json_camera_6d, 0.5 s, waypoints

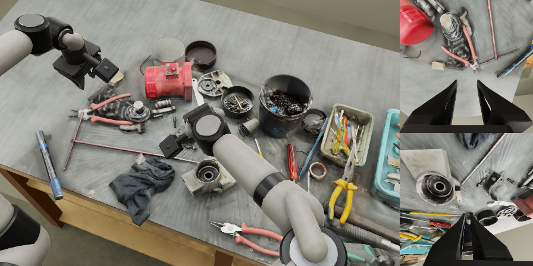R 26 15 981, 17 31 93, -48 -80 35, 11. L -289 -134 1025, 0 52 86, -51 74 -45, 41. Camera 947, 0 -51 -86
{"right": {"position": [0.026, 0.015, 0.981], "rotation": [-0.863, 0.506, -0.015, -0.478, -0.804, 0.355], "gripper": 0.011}, "left": {"position": [-0.289, -0.134, 1.025], "rotation": [0.861, 0.435, -0.264, -0.509, 0.736, -0.446], "gripper": 0.041}}

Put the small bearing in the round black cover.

{"right": {"position": [0.075, -0.070, 1.067], "rotation": [-0.802, 0.583, 0.131, -0.539, -0.800, 0.263], "gripper": 0.000}, "left": {"position": [-0.289, -0.134, 1.025], "rotation": [0.861, 0.435, -0.264, -0.509, 0.736, -0.446], "gripper": 0.042}}
